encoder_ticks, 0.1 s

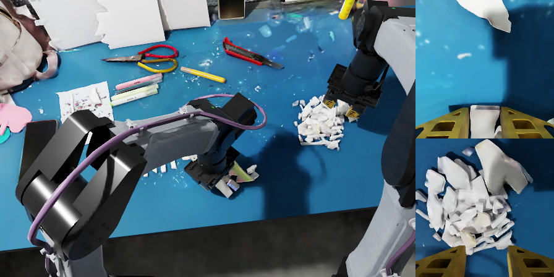R joints -6 118 94 -67 0 24, 389 -272 79, -1 1 -100, -50 -87 0, 29. L joints -41 111 67 -47 0 -89, 252 13 12, 0 0 -100, 75 -66 0, 21. Camera 0 -5 719, 44 4 -90, 2 -100 -3
1979,3392,3121,1291,2045,2319,29,1583,3311,2815,1517,2046,1033,21

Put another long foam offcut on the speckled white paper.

1979,3392,3121,1292,2045,2319,29,1583,3281,2851,1444,2045,1033,17
